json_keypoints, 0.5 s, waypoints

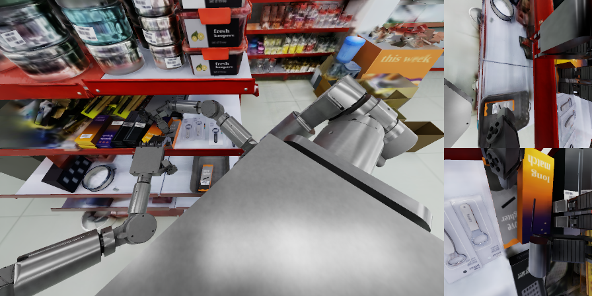R 603 -177 389, 2 14 -99, -100 3 -1, 86, tips -59 -45 148, -84 -142 146, -62 -165 144, -6 -90 65. L 455 -98 336, 5 -27 -96, 95 -29 13, 109, tips -61 57 144, -86 178 129, -66 207 125, -11 105 32. Base. Head -45 55. Camera 43 -43 877, 42 -40 -81, -70 -71 -2
{"right": {"points": [601.2, -192.8, 508.4, 656.5, -178.3, 390.3, 550.4, -174.8, 388.7], "thumb": [-58.8, -45.4, 147.6], "index": [-84.2, -141.9, 145.8], "middle": [-62.4, -165.0, 143.9], "ring": [-5.5, -90.3, 64.6]}, "left": {"points": [448.7, -66.0, 451.2, 516.0, -116.6, 344.2, 393.7, -79.3, 327.3], "thumb": [-60.6, 57.1, 143.7], "index": [-86.4, 178.4, 129.3], "middle": [-66.1, 206.9, 124.7], "ring": [-11.2, 104.7, 31.8]}, "base": [0.0, 0.0, 0.000], "head": [-0.784, 0.958]}

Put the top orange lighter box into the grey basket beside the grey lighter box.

{"right": {"points": [601.2, -192.8, 504.4, 657.5, -178.4, 386.3, 549.3, -174.8, 384.7], "thumb": [-58.8, -45.0, 147.7], "index": [-84.2, -141.8, 145.8], "ring": [-5.6, -90.1, 63.9]}, "left": {"points": [448.2, -66.8, 451.4, 515.6, -116.7, 344.2, 393.9, -79.3, 327.2], "thumb": [-60.5, 58.2, 143.3], "index": [-86.6, 178.7, 129.2], "middle": [-66.2, 207.0, 124.6], "ring": [-11.1, 104.7, 32.2]}, "head": [-0.782, 0.958]}
